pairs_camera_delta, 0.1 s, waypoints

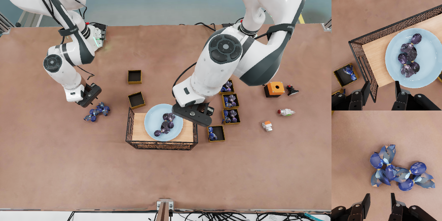R -414 -60 946, 2 35 94, -58 77 -27, 38. L 95 14 665, -9 40 91, -92 -39 8, 47. Camera 934, -2 -35 -94

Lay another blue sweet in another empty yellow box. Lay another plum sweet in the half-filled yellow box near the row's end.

R: position x=+0 y=+0 z=+0 rotation rx=+0.3 ry=-0.1 rz=+0.0 grip=-1 | L: position x=-53 y=+25 z=+21 rotation rx=-4.0 ry=+6.7 rz=+11.9 grip=-1
